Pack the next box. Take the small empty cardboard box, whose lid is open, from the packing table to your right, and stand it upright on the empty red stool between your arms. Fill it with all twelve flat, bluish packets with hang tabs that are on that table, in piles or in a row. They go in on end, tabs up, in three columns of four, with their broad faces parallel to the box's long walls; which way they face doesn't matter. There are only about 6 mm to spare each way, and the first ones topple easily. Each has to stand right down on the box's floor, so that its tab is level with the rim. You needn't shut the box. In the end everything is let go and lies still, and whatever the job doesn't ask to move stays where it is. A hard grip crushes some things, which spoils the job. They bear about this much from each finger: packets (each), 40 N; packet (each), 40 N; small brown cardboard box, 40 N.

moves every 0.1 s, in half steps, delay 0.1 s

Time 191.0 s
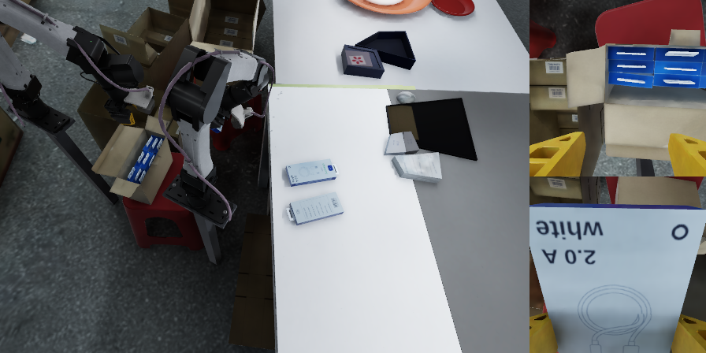C561 R466687411431571512486504401066 L410698415522597498478503402054

R483486502497508511500 L541348506485500457507
R486488499497506508500 L586346503485500448505
R486490499497504508500 L621370496487500450506
R486490499498504507500 L636394492488500454500
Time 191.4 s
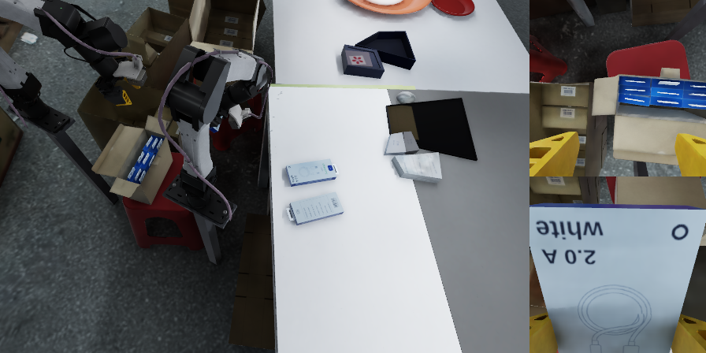C561 R465687412429569513483502401066 L418677416543590494481503402062

R489492499500504506500 L631426492489500464500
R494494500 L614446494489498473500
L580454495490500480500
L558454498491500481500
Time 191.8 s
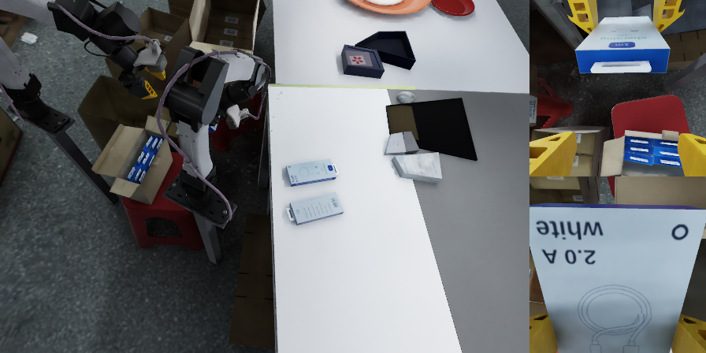C561 R463685412428568514482501402066 L438668415559580491482502402064

L534462499494500487500
L520468501493500490500
L513472502495500491500
L513472502496502493500
